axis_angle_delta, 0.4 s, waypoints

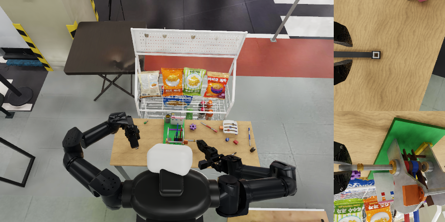R 388 -202 76, 77 47 -43, 50 -3 87, 11. L 413 231 52, 3 -1 -100, -27 96 -1, 28. Camera -112 20 1347, 50 -1 -86, 0 -100 1

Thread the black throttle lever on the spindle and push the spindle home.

right position: 0.0 0.0 0.0; gripper: 0.0
left position: -0.1 0.1 -0.9; rotation: 0.36 0.86 -0.37 0.3; gripper: 2.9
